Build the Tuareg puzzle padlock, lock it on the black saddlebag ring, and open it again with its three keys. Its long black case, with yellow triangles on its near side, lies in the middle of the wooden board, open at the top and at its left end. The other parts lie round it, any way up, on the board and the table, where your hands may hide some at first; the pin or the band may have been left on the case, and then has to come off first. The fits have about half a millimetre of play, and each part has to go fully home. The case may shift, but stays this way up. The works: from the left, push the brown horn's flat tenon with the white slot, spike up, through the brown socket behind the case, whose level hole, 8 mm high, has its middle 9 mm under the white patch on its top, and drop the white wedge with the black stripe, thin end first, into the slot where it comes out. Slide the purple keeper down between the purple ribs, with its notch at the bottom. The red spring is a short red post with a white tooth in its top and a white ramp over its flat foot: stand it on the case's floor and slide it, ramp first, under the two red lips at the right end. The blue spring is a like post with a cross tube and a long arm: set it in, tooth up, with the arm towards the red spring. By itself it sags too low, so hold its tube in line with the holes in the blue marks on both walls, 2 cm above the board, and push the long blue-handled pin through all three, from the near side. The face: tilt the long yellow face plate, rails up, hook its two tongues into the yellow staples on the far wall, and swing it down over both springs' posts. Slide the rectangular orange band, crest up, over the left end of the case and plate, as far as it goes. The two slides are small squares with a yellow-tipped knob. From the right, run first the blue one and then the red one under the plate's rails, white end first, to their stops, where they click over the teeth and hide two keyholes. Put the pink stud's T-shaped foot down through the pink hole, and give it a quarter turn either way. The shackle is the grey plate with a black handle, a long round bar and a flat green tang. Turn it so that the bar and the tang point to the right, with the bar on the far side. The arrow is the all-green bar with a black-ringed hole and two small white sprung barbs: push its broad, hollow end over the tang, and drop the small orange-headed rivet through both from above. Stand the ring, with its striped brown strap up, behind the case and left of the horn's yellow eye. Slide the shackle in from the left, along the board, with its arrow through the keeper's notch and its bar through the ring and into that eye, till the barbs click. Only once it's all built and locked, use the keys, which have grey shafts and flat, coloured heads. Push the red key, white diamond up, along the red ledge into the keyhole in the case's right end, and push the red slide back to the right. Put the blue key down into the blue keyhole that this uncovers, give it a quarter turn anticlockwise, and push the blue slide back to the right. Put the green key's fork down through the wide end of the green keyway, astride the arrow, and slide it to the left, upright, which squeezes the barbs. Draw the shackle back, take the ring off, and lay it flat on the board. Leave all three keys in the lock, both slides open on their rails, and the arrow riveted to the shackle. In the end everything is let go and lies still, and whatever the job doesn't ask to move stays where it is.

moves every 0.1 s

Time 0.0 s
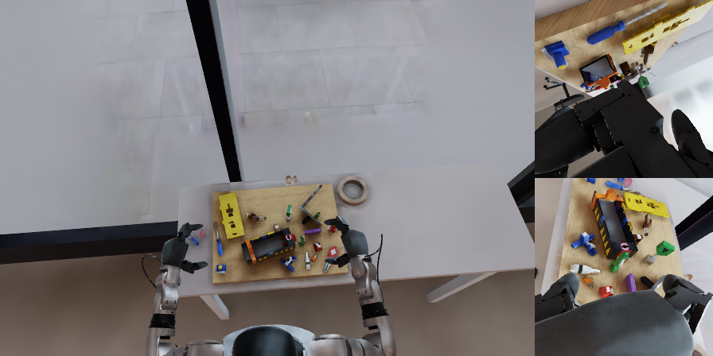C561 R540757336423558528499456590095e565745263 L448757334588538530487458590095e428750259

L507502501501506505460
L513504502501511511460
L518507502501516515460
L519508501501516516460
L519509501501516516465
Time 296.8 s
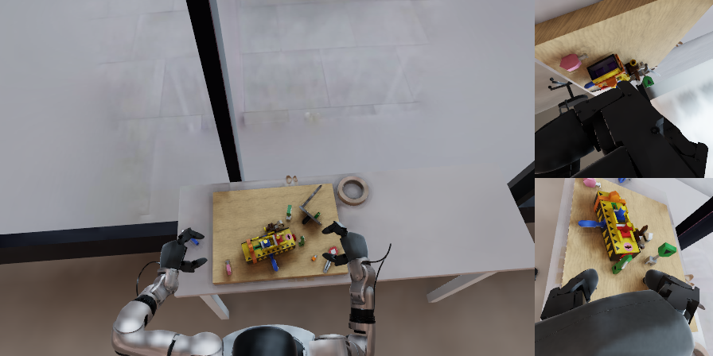C561 R539757334424558529500456590055e554755262 L447757331588539528489459590053e417718270

L498497502
L499498501
hold
hold
hold
R491502498505497494468
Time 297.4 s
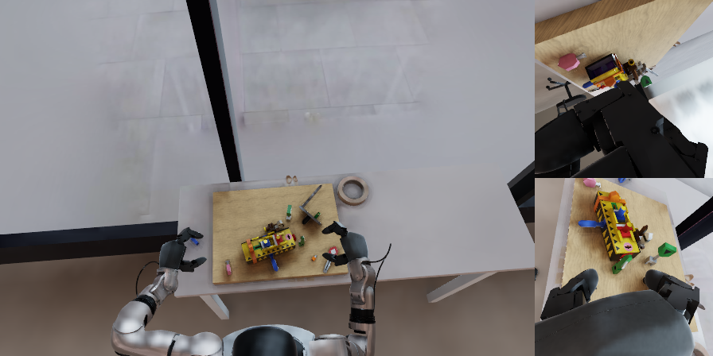C561 R539757334424559529499455589053e554755261 L447756331587539529489458590054e417718269

R481505496510494488468
R473507495513491484476
R470507495514490484488
R470507494514491484500
R470507494514491484500
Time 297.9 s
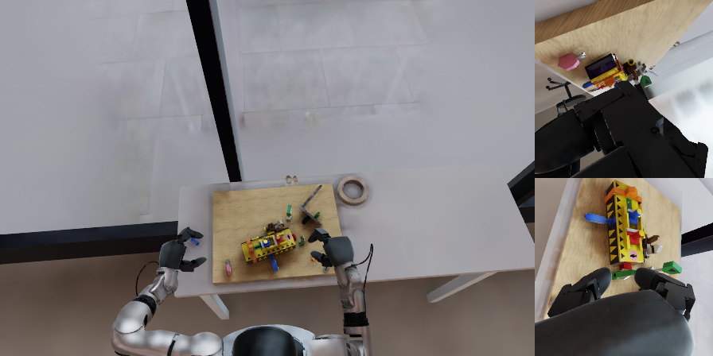C561 R529760332435568533478442578027e553756259 L447756332587539529489458590054e417718269

R470507494514491484500
R470507494514490483500
R470508493514490483500
R470508493514491484500
R470508493514491484500
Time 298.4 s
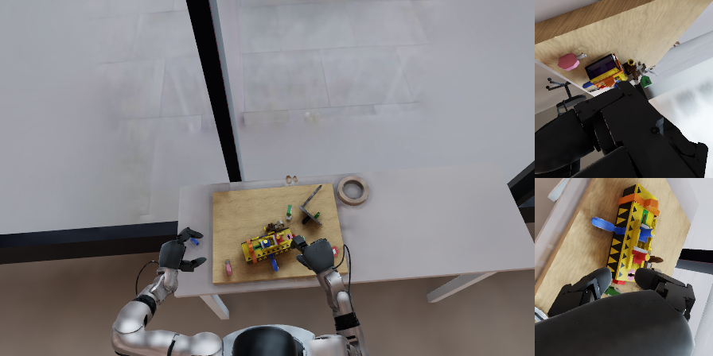C561 R517763329448575541453435560027e551757259 L447756332587539529488458590054e417718269

R469508492514491484500
R470507492514491484500
R469506493514491484500
R469507493514490484500
R469506494515490484500
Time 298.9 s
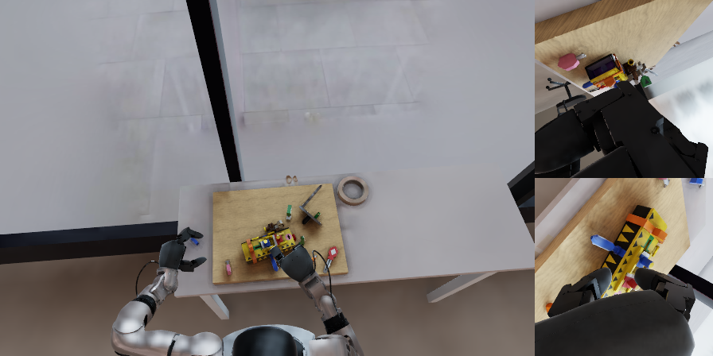C561 R504766326461577551431439539027e548759259 L447756332587539529488458590054e417718269

R470507493515491484500
R470508493514491484500
R470507493514491484500
R469507493514491484500
R470507493514491485500
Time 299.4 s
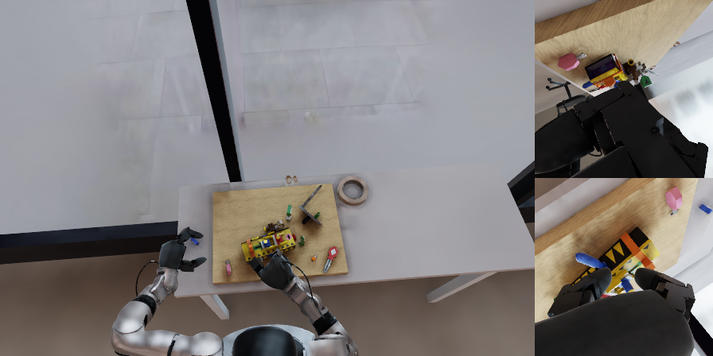C561 R493770323472573562413453516027e545759262 L447756332587539529488458590054e417718269

R469508493514491485500e496499516
R469508492514491484500e498497519
R469508491514491485500
R470509490514492485500
R470508491514492485500
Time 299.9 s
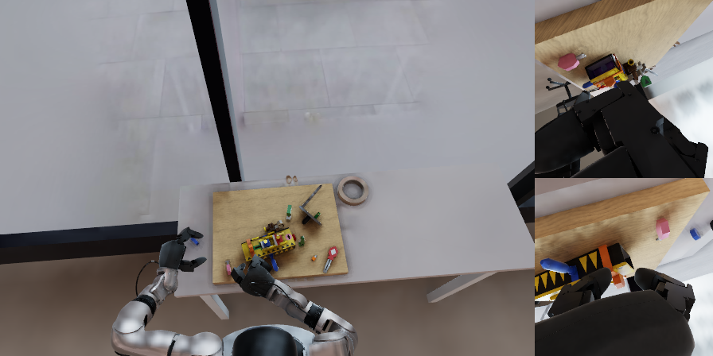C561 R480772321479563575404474495027e543757273 L447756332587539529488458590054e417718269

R481508492508495490500
R484508492506496491500
R483507493507496492500e489491521
R482504495509495491500
R489505495505497494500
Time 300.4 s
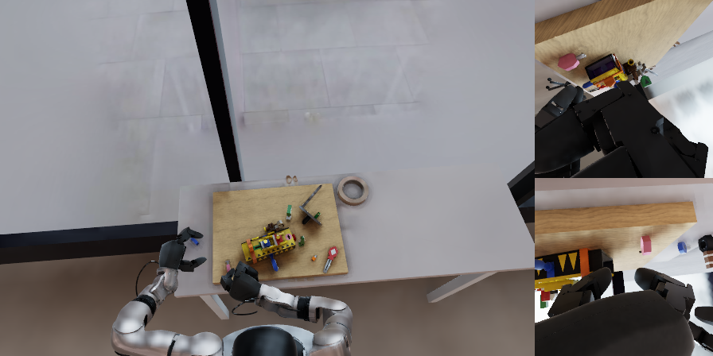C561 R473775319482556581402490485027e540753283 L447756332587539529488458590054e417718269

R491504496503498495500
R490501498505498496500
R489500499506498496500
R491501499505498496500
R491501499505498496500e489492512
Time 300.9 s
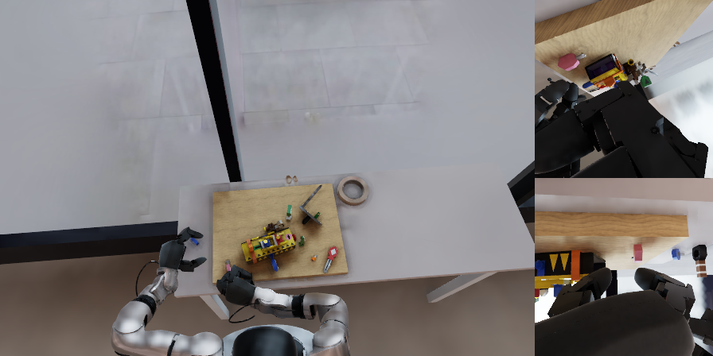C561 R469776318483552584402498481027e536751287 L447756332587539529488458590054e417718269

R491500499505498496500e488491513
R493501499503499497500
R496502499
R497499501
R498497502
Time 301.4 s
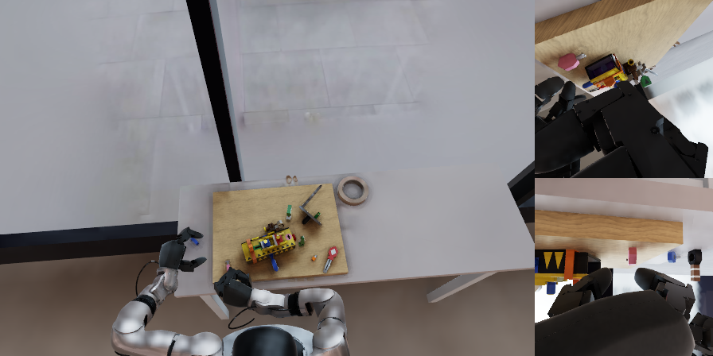C561 R468777317483550585402502479027e534749289 L447756332587539529488458590054e417718269

R498497502
R498497501
R498497502
R498497502
R499498501
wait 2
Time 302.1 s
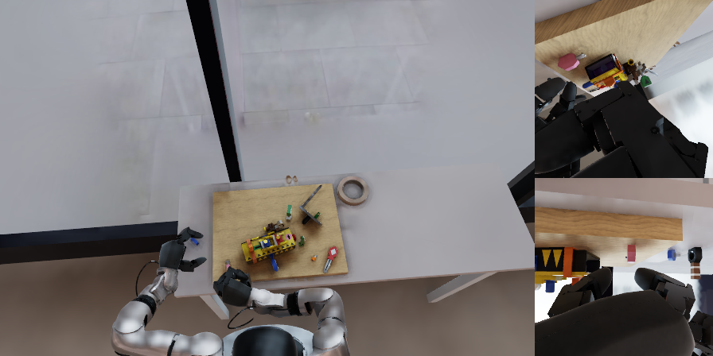C561 R467777317484550585402502480027e533749290 L447756332587539529488458590054e417718269

hold
R495504504
R491508507
R493509508
R499511508e490497503
R500511506500500500500e491496504
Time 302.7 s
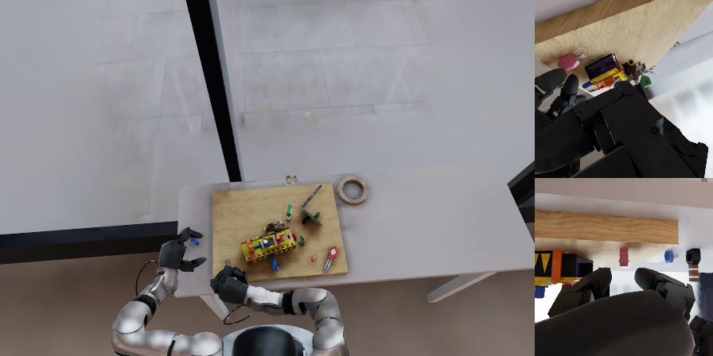C561 R464779320483549586402502479027e529749289 L447756332587539529488458590054e417718269

R501511504
R502512503
R501510504
R500510503
R501509503499500499494e493498502
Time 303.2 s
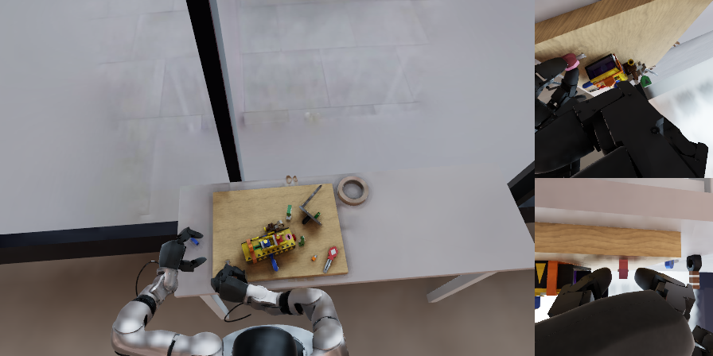C561 R464782321482548586402502479026e526749289 L447756332587539529488458590054e417718269

R501507503499500499494e494497503
R502506501
R502505500
R501503500
R501502500
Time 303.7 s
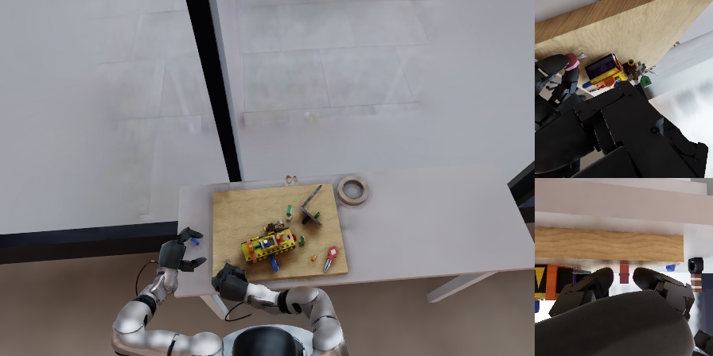C561 R464783322482549585402502479022e525749290 L447756332587539529488458590054e417718269

R501502499
R501502499
hold
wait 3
R500501500
R500502499
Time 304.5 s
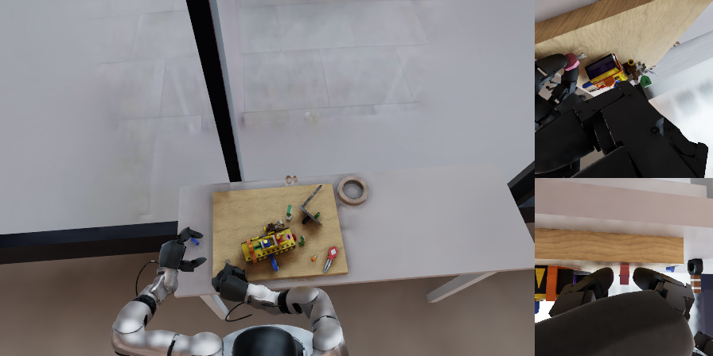C561 R464784322482549585402502478022e525749290 L447756332587539529488458590054e417718269

R501502500
hold
hold
hold
R499501499
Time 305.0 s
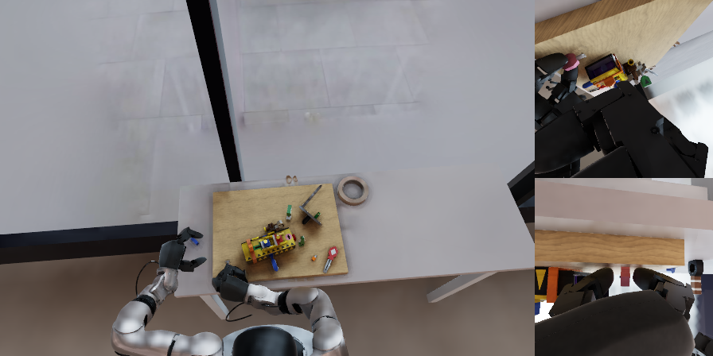C561 R464784322482549585402502478022e525749290 L447756332587539529488458590054e417718269

R499502499
hold
hold
hold
hold
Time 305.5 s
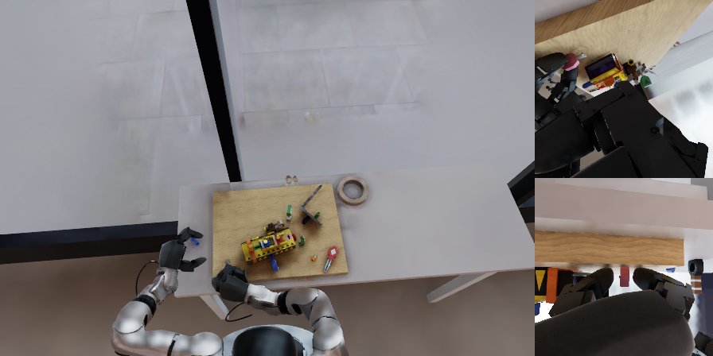C561 R464784322482549585402502479022e525749289 L447756332587539529488458590054e417718269

R500501499499500500480
R500501499499501500480
R500501499499501500489
R501501500500501500495
R501501500500500500495
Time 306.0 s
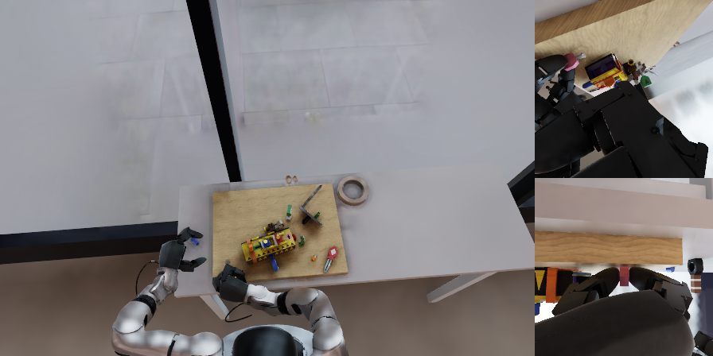C561 R464784322482549585402501479009e525749290 L447756332587539529488458590054e417718269

R501501500500500499495
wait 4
R500488500
R500475500
R498477498
R495484497501499504495
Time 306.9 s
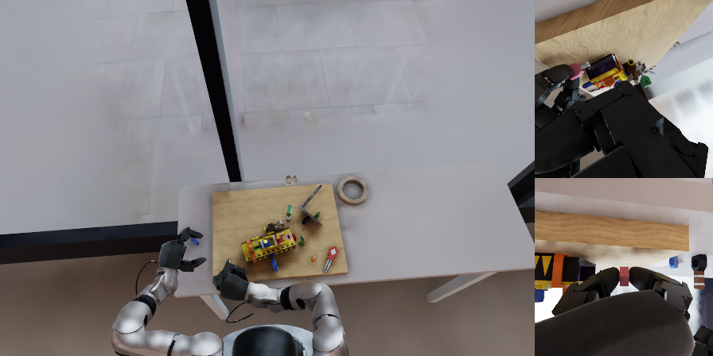C561 R465780322485551585402505480009e527746293 L447756332587539529488458590054e417718269

R495492499501499504495
R496493501501500503495
R497493501501500503495
R497493501501500503495
R497493501501500503495
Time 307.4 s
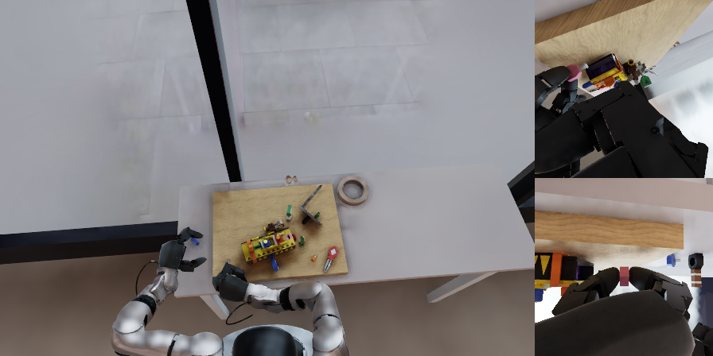C561 R465780321484551585402503479009e527746293 L447756332587539529488458590054e417718269

R498495502
R499496501
R499498501
hold
hold
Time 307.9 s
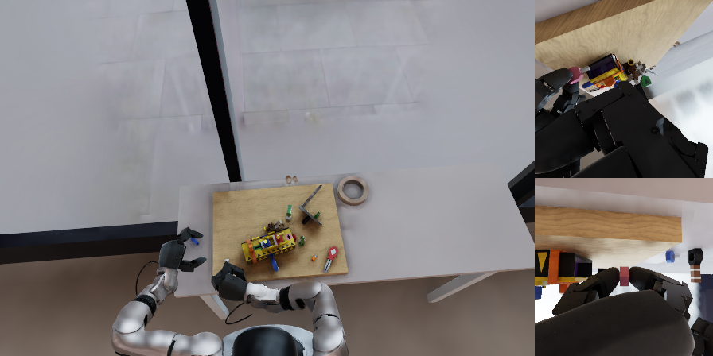C561 R464779322483550585402502479009e528745293 L447756332587539529488458590054e417718269

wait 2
R507486504495504503495
R514473507489509507495
R518468506483512510495
R516471504481512511495
R516477505482512511495
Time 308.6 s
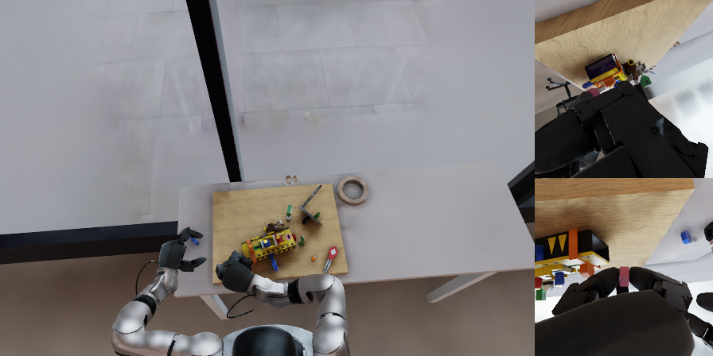C561 R471768325489562577401489494009e535740297 L447756332587539529488458590054e417718269

R517481507482512510495
R517485508482512510495
R518487508482512511495
R518488508483512511495
R519490508483513511495
